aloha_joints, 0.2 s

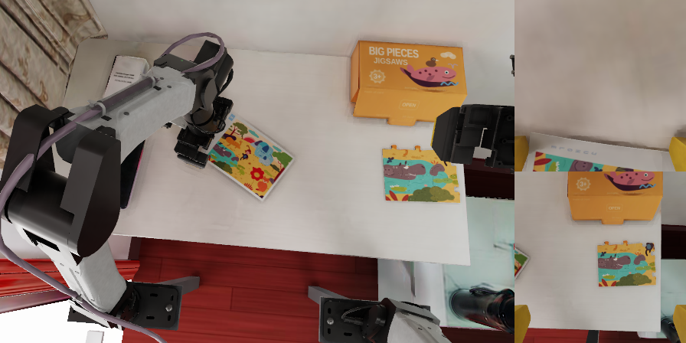R joints -12 76 97 -84 -6 -11, 271 -280 311, 47 1 -88, 2 -100 -1, 94. L joints -19 117 78 -51 0 -92, 348 118 12, 0 0 -100, 96 -29 0, 94. Camera 97 -7 698, 26 2 -97, 8 -100 0
[-0.340, 2.040, 1.361, -0.893, 0.005, -1.611, 1.00, -0.211, 1.322, 1.686, -1.460, -0.105, -0.198, 1.00]

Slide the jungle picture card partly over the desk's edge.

[-0.365, 2.107, 1.464, -0.935, 0.014, -1.504, 1.00, -0.211, 1.322, 1.686, -1.460, -0.105, -0.198, 1.00]
